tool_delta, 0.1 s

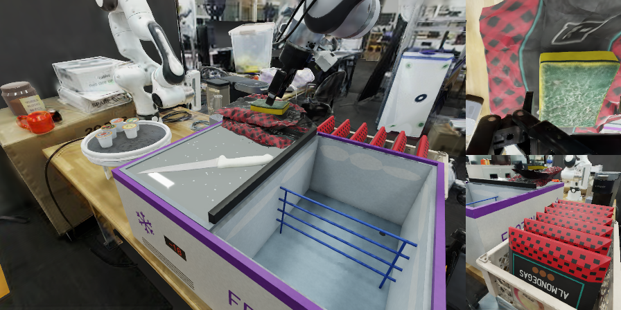R 124 206 687, -31 94 16, -47 -1 -88, 88. Camera 553, -1 50 87, 100 1 0

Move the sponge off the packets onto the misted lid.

R493499510502498503500
